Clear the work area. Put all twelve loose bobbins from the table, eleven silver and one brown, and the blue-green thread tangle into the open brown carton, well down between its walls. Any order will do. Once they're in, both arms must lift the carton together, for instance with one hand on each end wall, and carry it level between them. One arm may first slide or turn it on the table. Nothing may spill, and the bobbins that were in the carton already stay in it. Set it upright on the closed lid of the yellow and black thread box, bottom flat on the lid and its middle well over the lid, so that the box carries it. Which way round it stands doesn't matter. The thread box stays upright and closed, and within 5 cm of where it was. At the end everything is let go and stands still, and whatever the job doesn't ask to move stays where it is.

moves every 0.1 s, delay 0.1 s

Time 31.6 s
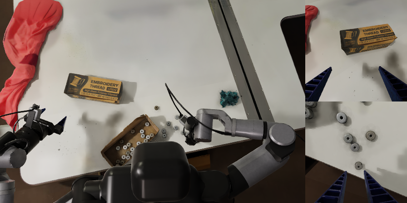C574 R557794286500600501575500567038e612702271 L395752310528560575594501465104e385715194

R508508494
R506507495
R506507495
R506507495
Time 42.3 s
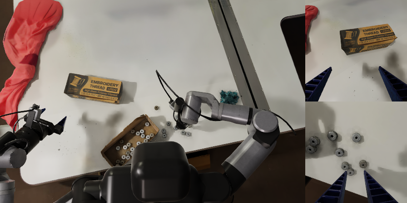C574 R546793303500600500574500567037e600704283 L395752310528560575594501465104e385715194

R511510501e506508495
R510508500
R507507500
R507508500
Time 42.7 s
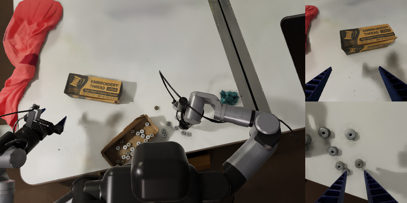C574 R550795304500600500574500567037e602706281 L395752310528560575594501465104e385715194

R507508500
R505506500
R505507499
R505508499
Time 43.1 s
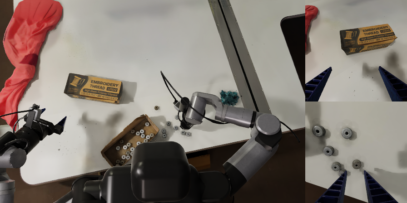C574 R551798304500600500574500567037e603706281 L395752310528560575594501465104e385715194

R505509499
R503506500
R502503499
R501502499
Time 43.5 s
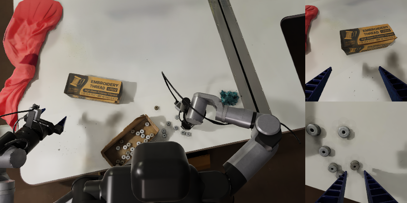C574 R553800304500600500575500567037e604707280 L395752310528560575594501465104e385715194

R500502499
R501502499
R501502499
R501502499
R501502499
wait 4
R500506500
R499512500
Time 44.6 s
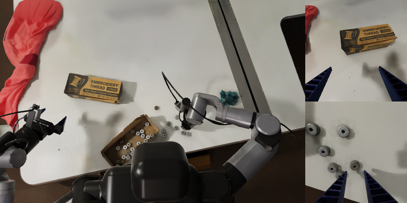C574 R553801305500600500575500566037e604708280 L395752310528560575594501465104e385715194

R499513499499500500493
R500512499499500500493
R500506500500500500474
R499502499500500500478
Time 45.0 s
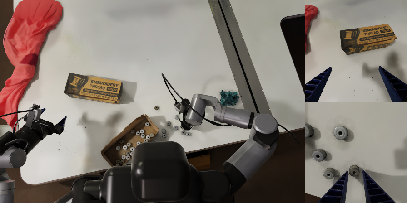C574 R553805304500600499575500567021e603710281 L395752310528560575594501465104e385715194

R499499500500500500489
R499497499500500500490
R499488499500500500490
R498479500500500500490
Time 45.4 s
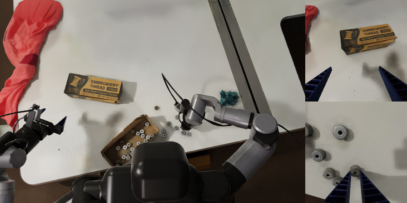C574 R553804303501600499575500566020e603710281 L395752310528560575594501465104e385715194

R498484503
R498493502
R499498500
R499498500
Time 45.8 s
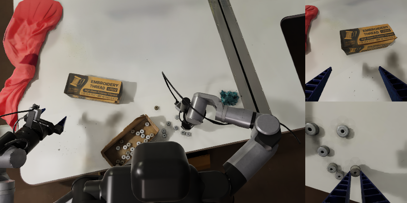C574 R553800304500600500575500566020e603707281 L395752310528560575594501465104e385715194

R499498501
R499498501
R499498501
R499498501
R499498501
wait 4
R490492498
R481484496
R467474494
R460468492
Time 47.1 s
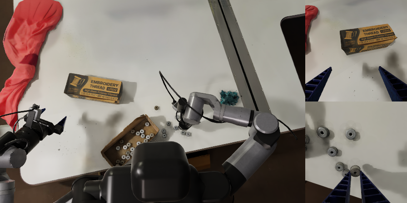C574 R548795303501600499575500566020e601706283 L395752310528560575594501465104e385715194

R455465493
R456464493
R460469494
R466475496
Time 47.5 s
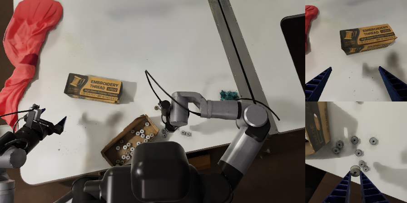C574 R528780298500600499575500566020e588702291 L395752310528560575594501465104e385715194

R468483495
R468488495
R467494494
R466498494
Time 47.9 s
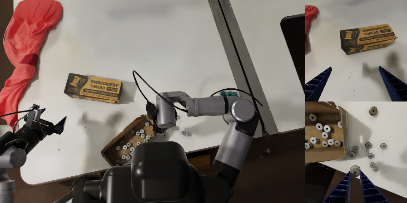C574 R515775295500600500575500566020e575700296 L395752310528560575594501465104e385715194

R467500494
R468501494
R468501494
R467501493
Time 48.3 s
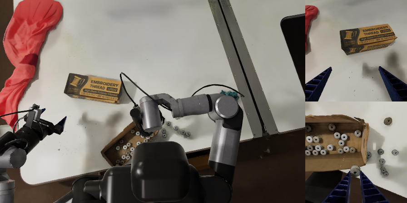C574 R503774292500600500575500567020e563700298 L395752310528560575594501465104e385715194

R468503494
R468505494
R473514496e471502499
R478523497e476507499
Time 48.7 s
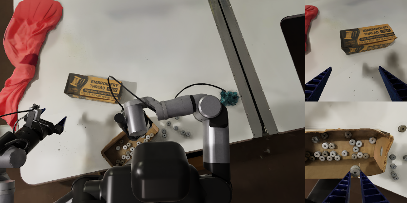C574 R488777288500600499574501567020e549702299 L395752310528560575594501465104e385715194

R489528499
R495529498
R500528499
R501525499
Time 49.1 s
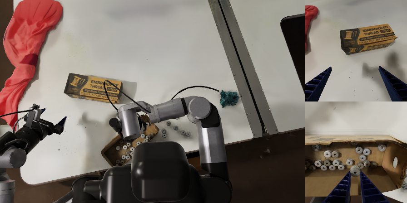C574 R485788288500600500574500567020e544705298 L395752310528560575594501465104e385715194

R501522499
R501519499
R501513499
R501511499
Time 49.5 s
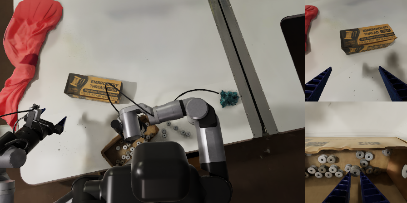C574 R485794288500600500575500566020e544709298 L395752310528560575594501465104e385715194

R500511499
R501511499
R500507499
R500507499
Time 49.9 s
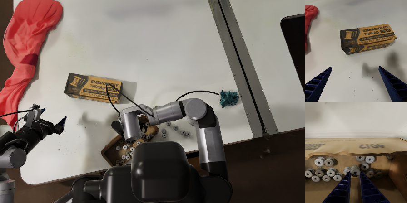C574 R485797288500600500575500566020e543711298 L395752310528560575594501465104e385715194

R500508500
R501510499
R500507499
R500502499500500500514
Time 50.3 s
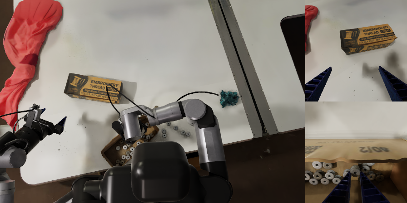C574 R485799288500600500575500567020e543712298 L395752310528560575594501465104e385715194

R500499500500500500512
R500499500500500500508
R500500500
hold
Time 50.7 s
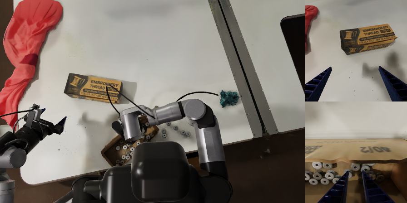C574 R485799288500600500575500567031e543712298 L395752310528560575594501465104e385715194

hold
R501487500
R500474500
R501458501500499500500
R505448501500498500500
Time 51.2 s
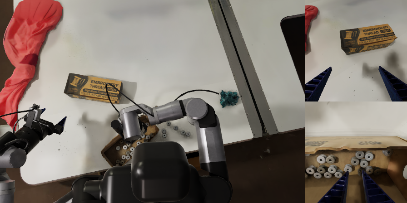C574 R486790287501600499574500567031e546707298 L395752310528560575594501465104e385715194

R516458503501497501508
R526474502501497501508
R533490501500497500500
R534497500500497500500
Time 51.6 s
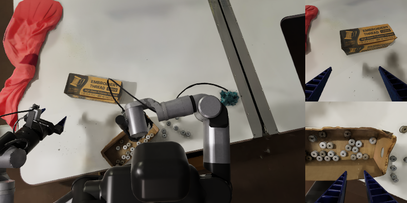C574 R495777289500600500572500570038e555700299 L395752310528560575594501465104e385715194

R536502499
R535502499499498500500
R535504500499497500500
R534506500
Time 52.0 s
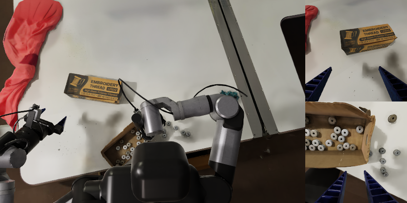C574 R510777290501600500569500572038e569699297 L395752310528560575594501465104e385715194

R534509500500498500500
R534512499500497500500
R533515499
R533516499499498500500
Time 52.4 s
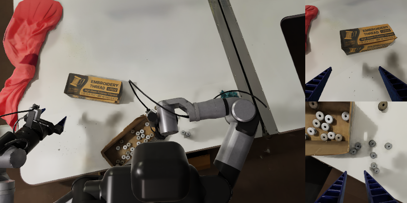C574 R523781291501600501567499574038e583701293 L395752310528560575594501465104e385715194

R532518498
R531520498499498500500e528513484
R528520498e525514484
R526519498499499500500
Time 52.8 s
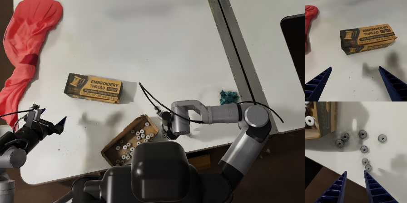C574 R536788292501600500565499576038e594703288 L395752310528560575594501465104e385715194

R522517498
R521515497499499500500
R512509498
R510508498
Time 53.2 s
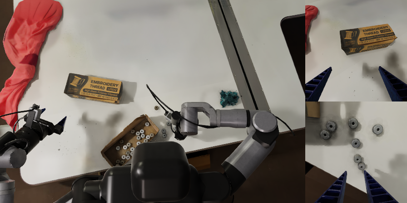C574 R543793293500600500563500577038e600705283 L395752310528560575594501465104e385715194

R511510499
R510509498
R508507498499499500500
R507507499
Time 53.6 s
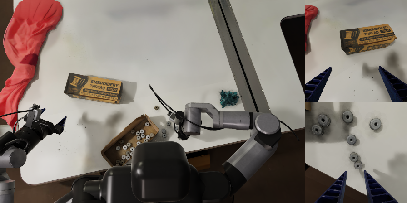C574 R547796293500600500562500578038e603706281 L395752310528560575594501465104e385715194

R507507499
R505506499
R505507499
R504508499
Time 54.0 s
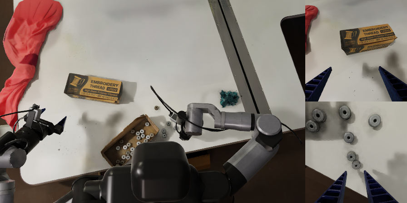C574 R549798293500600500562500578038e604706280 L395752310528560575594501465104e385715194

R504508499
R503506499
R502503498
R501502499
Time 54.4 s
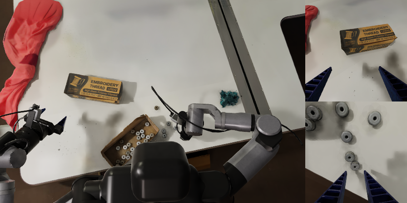C574 R550800293500600499562500578038e605707279 L395752310528560575594501465104e385715194

R501502499
R501502499
R501502499
R501502499
R501502499
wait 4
R500506500
R500511499
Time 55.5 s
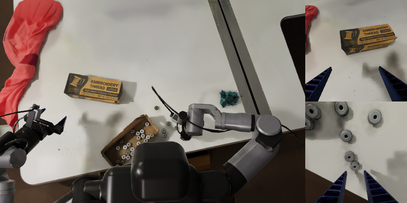C574 R550801293500600500562500578038e605708279 L395752310528560575594501465104e385715194

R499513498500499500492
R499512499500500500492
R499507499500500500474
R499502499500500500478
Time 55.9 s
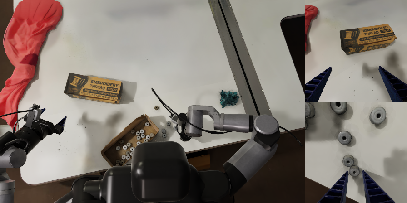C574 R550805293500600500562500578021e604710280 L395752310528560575594501465104e385715194

R499498499500500500489
R499497499499500500490
R499488499500500500490
R499479502
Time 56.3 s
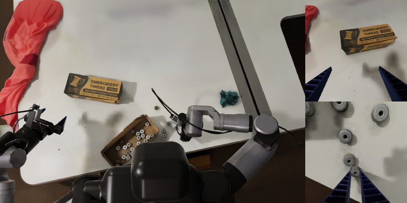C574 R551804292501600499562500578020e604709280 L395752310528560575594501465104e385715194

R498484502
R498494502
R499498500
R499498500
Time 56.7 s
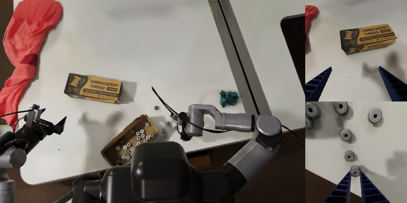C574 R550800293501600500562500578020e605707279 L395752310528560575594501465104e385715194

R499498501
R499498501
R499498501
R499498501
R499498501
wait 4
R490492500
R480484500
R466473502
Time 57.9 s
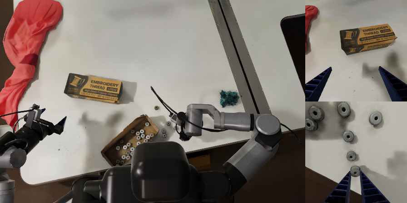C574 R546797292501600499563500578020e601706282 L395752310528560575594501465104e385715194

R458467502
R454464504
R455464504
R460470504
